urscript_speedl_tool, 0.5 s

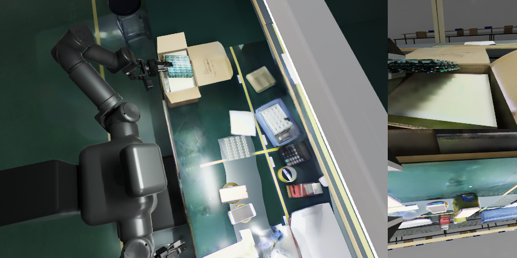R -57 1131 -210, 84 34 43, 38 -93 -1, 58. L -133 977 687, 89 31 33, -31 95 -7, 16. Camera 1213, 0 95 32, 100 0 0

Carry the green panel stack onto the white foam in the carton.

speedl(in_tool([0.000, 0.000, 0.000, 0.00, 0.00, 0.00]), a=5) # right
rq_move(115) # right
speedl(in_tool([0.000, 0.010, 0.013, -0.08, 0.01, -0.02]), a=5) # left
rq_move(146) # left
